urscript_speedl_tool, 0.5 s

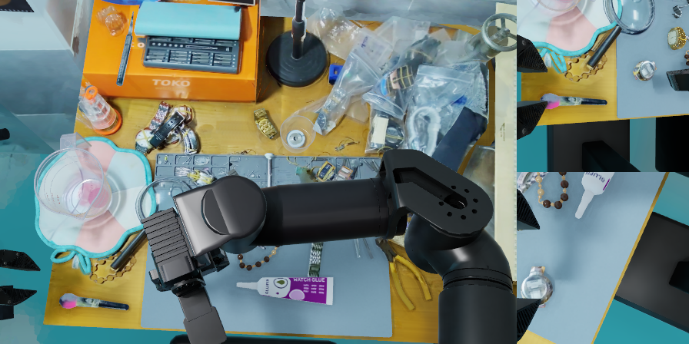R -107 909 88, 0 100 -1, -93 -1 -37, 69. L -366 848 71, 43 90 -2, -5 0 -100, 30. Camera 987, 0 96 28, 100 0 0

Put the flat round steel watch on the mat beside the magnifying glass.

speedl(in_tool([0.021, -0.093, -0.022, 0.01, 0.00, 0.00]), a=5) # right
rq_move(83) # right
speedl(in_tool([0.000, 0.000, 0.000, 0.00, 0.00, 0.00]), a=5) # left
rq_move(180) # left
